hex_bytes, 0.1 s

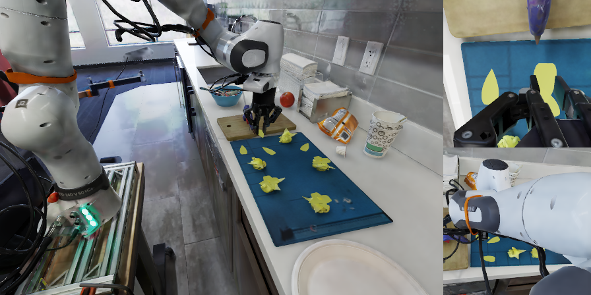R 127 389 695, -2 100 3, 99 1 14, 24. Camera 451, -2 55 83, 100 4 0

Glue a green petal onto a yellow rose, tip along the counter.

8067FE8467F67FE7FDFF7
